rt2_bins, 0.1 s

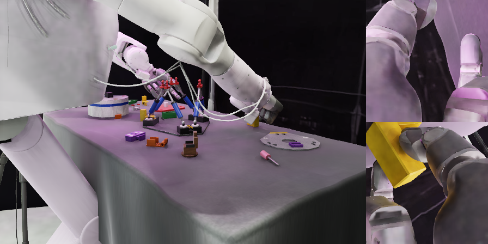R 646 -151 25, 24 54 -81, -92 38 -2, 17, tips -47 -85 193, -46 -109 193, -27 -78 95, -8 -80 90, 11 -87 79. L 511 121 98, 29 -83 -49, 34 56 -76, 31, tips -51 74 194, -50 116 194, -30 81 94, -8 84 90, 10 90 79. Camera -225 -891 267, 58 78 -22, 80 -60 0

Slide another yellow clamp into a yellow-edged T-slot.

0 128 128 128 128 128 128 255 128 128 128 128 128 128 128 128 128 128 128 128 128 128 128 122 131 125 138 124 121 164 128 128 128 128 128 128 128 128 128 128 128 128 128 128 128
